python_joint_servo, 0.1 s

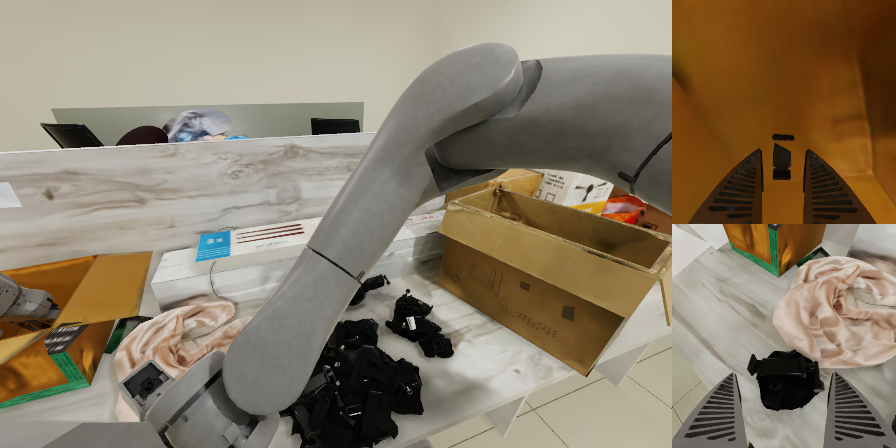R joints 22 18 -121 -121 139 11 -50, -24 293 76, 28 50 -82, 87 -49 0, 118. L joints -24 72 154 -47 83 -30 33, 234 717 37, 40 4 -92, -12 99 0, 55. Base. Camera -241 24 586, 89 1 -46, 1 -100 0
right.servo_j([0.390, 0.311, -2.117, -2.103, 2.430, 0.194, -0.869])
right.gripper.move(0.118)
left.servo_j([-0.413, 1.251, 2.696, -0.816, 1.457, -0.523, 0.573])
left.gripper.move(0.055)
base.move(0.000, 0.000, 0.000)

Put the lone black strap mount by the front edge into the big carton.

right.servo_j([0.370, 0.321, -2.151, -2.086, 2.408, 0.203, -0.866])
right.gripper.move(0.120)
left.gripper.move(0.056)
